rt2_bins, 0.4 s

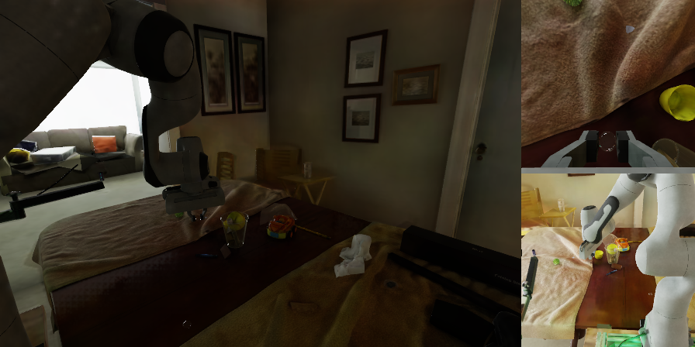R 493 339 87, 4 0 -100, 93 -36 4, 17. Camera 117 -427 480, 64 72 -27, 75 -66 0

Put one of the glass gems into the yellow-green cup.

0 165 118 127 128 127 128 213
